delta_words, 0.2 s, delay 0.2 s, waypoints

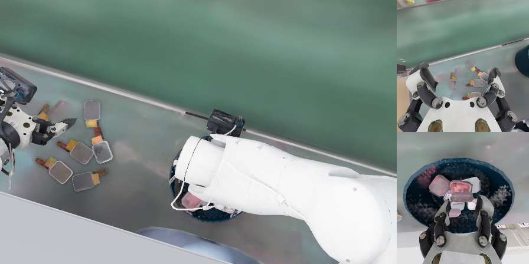R 37 1185 129, 7 100 4, 93 -5 -36, 59. L -292 1075 266, 43 59 68, 85 0 -53, 120. Camera 1225, 0 98 19, 100 0 0

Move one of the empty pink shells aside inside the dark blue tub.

R down 8 away 3 tipaway 0 close 28
